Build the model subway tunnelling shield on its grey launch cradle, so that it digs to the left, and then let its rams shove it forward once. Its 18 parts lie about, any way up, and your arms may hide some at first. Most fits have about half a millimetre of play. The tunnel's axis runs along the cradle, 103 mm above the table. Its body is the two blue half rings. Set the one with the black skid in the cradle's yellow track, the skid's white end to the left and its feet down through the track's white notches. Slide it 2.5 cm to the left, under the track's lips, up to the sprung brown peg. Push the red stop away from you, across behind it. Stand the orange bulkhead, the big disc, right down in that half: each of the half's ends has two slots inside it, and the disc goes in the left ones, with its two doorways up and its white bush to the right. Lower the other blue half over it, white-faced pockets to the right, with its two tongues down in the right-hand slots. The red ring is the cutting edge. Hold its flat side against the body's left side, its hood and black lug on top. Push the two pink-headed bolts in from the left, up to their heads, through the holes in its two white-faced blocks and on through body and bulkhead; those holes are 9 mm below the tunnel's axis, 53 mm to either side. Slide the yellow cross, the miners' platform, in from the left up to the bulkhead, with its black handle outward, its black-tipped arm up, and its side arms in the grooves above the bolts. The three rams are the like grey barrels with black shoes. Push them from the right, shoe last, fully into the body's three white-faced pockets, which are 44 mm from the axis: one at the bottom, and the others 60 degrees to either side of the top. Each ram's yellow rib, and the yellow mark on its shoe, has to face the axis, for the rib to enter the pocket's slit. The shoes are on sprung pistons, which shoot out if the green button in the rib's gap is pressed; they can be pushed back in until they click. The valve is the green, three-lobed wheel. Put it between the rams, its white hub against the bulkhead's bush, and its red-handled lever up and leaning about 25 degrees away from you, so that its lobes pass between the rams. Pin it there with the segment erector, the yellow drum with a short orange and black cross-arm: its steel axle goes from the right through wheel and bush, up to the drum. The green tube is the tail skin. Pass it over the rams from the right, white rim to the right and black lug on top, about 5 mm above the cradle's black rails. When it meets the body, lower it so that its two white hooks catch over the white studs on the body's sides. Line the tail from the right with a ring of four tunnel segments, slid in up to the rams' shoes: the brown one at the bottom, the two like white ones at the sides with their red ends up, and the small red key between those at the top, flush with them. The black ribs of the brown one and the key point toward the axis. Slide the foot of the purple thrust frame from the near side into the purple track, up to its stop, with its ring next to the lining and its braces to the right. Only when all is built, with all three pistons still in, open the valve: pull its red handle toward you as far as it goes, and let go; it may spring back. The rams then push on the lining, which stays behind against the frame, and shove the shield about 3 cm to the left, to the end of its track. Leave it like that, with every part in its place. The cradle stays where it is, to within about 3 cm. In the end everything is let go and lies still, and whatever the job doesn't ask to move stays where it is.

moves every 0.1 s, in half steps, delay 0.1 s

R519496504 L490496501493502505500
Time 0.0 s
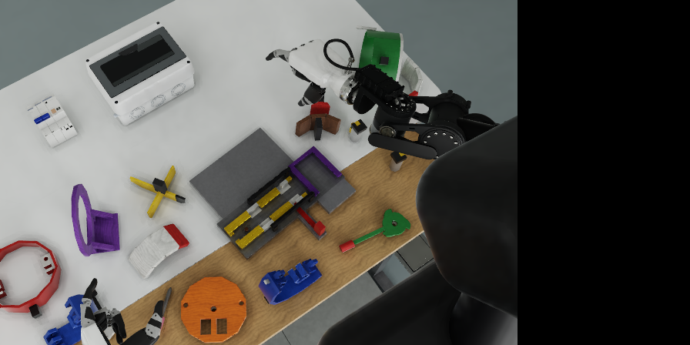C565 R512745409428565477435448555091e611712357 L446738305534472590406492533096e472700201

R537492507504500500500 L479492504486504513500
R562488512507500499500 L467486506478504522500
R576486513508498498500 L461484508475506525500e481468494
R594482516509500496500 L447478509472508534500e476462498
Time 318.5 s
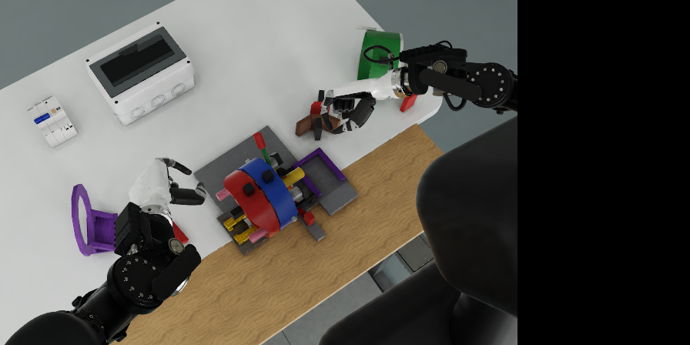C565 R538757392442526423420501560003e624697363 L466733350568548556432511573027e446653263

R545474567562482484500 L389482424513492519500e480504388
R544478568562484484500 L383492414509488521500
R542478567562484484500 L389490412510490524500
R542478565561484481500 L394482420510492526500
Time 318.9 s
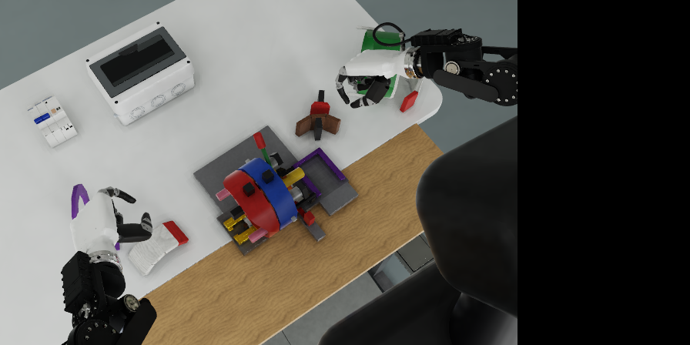C565 R546753405458565437412487546003e629689363 L445729335558553562429494571027e443652244

R541476562559484480500 L395482418511492529500
R541474557558482478500 L400482425511492529500e514506423
R543476554557482477500 L405486428509492525500e514508434
R539476549555482476500 L415502427503490523500
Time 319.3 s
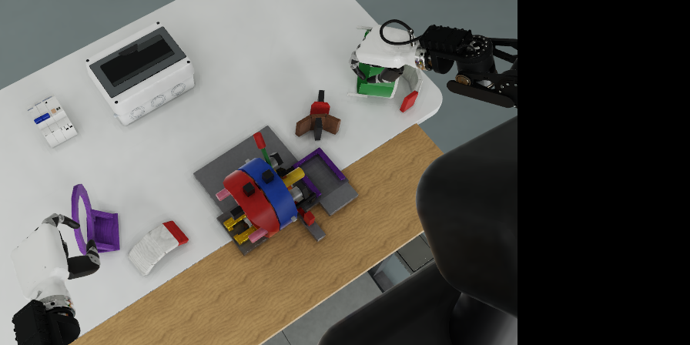C565 R555750417477591467405486527003e633684363 L425723322545557569431473567027e445652229

R540478548553484475500 L425500437504492521500
R534482542548486476500 L442496452504494518500
R530486537542488478500 L449498453503492515500
R521492532536488481500 L473498471502496508500
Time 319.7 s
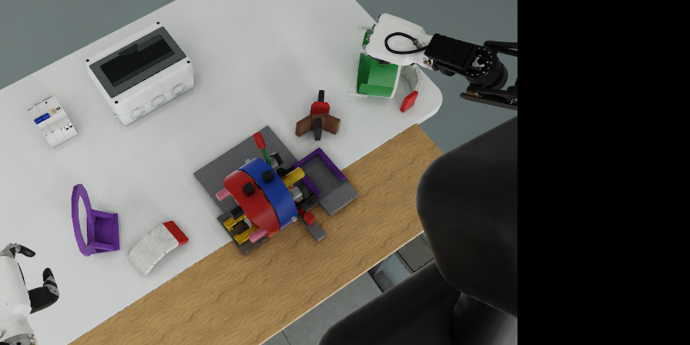C565 R562746426497600501401497512003e635682362 L411722311533560573433461562027e446652224

R518498529529490484500 L490504485
R514516524520494488500 L500502496
R511534518514496492500
R505526507507498495500
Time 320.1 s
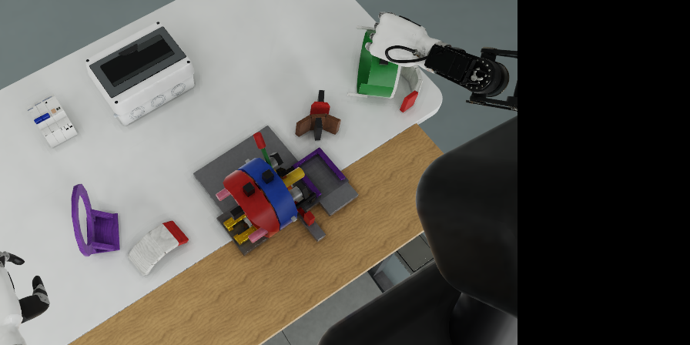C565 R565747432506598520400505506003e634682362 L409722309530560574433459561027e447652222

R503510502 Le503506490
Le503506490
L499518486495498497500
hold
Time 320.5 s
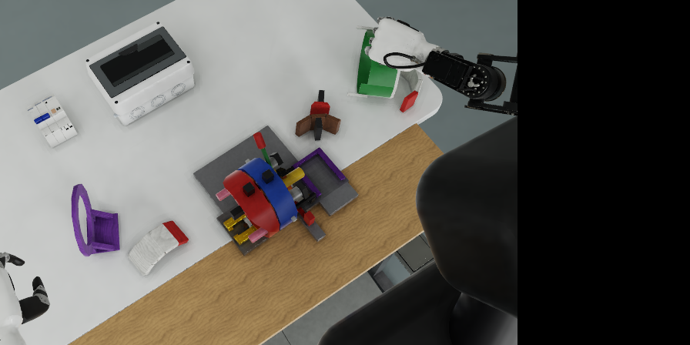C565 R565750432508597522400507505003e633684363 L409722308530561573432459562027e447653222

L501490507
L500494504
hold
hold
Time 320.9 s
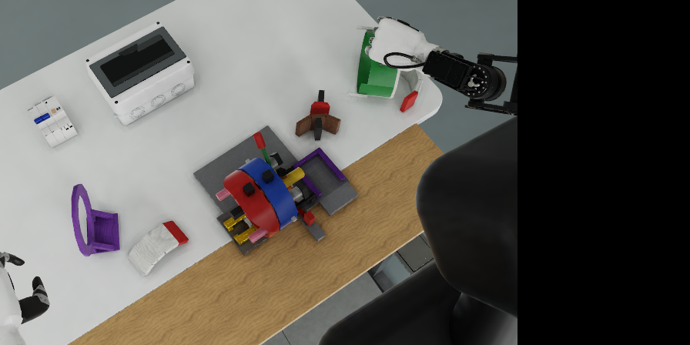C565 R565750432508597522400507505003e633684363 L409722309530560574433459561027e447653221

hold
hold
hold
R500500500500500500528
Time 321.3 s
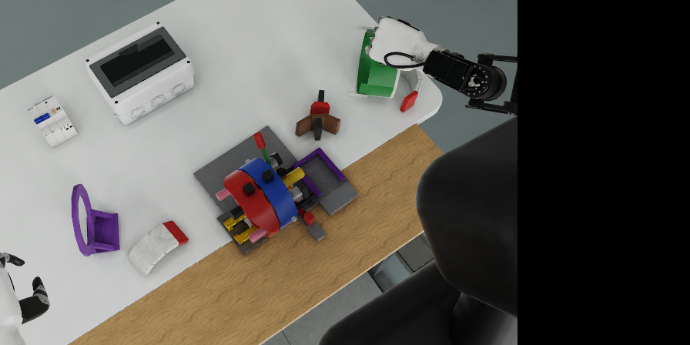C565 R565750432508597522400507505003e634684363 L409722309531560574433459562027e447653221

R500500500500500500528
R500500500500500500516
R500500500500500500505
hold
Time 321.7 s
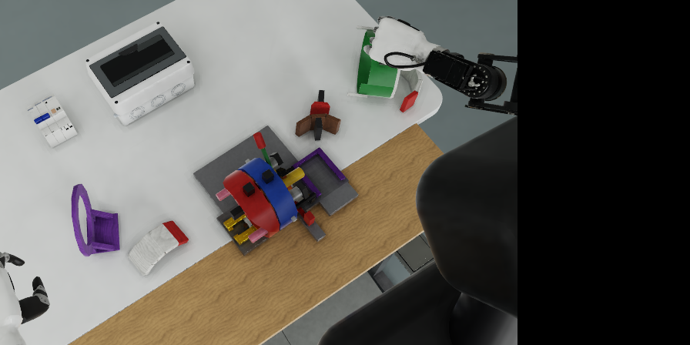C565 R565750432508597522400507505025e633684363 L409722309531560574433459562027e447653221

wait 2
R499514502
R501528503
R499536502
R500538500
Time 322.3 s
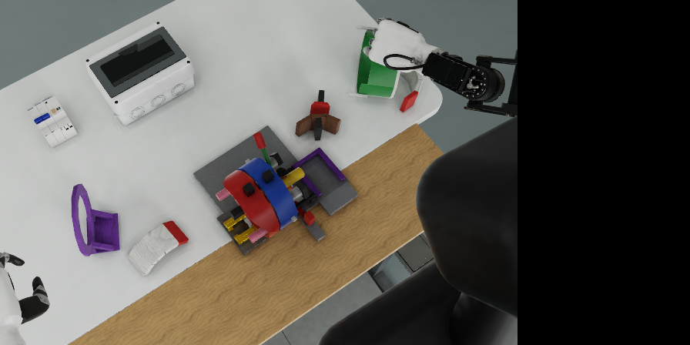C565 R566753433508597523400507505025e632686363 L409722309530560574433459562027e447653221

R500530500e482502508
R500524500e481496510
R495506504
R495500502
